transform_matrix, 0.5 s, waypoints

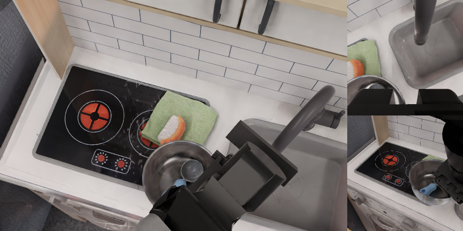R 300 -155 143, 48 -11 -87, -41 -90 -11, 5. Camera 177 -136 812, 34 10 -93, 28 -96 0
matrix: 0.776 -0.413 0.478 0.300 -0.413 -0.904 -0.111 -0.155 0.478 -0.111 -0.871 0.143; gripper: 0.005

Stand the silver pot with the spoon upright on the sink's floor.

matrix: 0.782 -0.377 0.496 0.300 -0.388 -0.918 -0.087 -0.324 0.488 -0.125 -0.864 0.134; gripper: 0.000
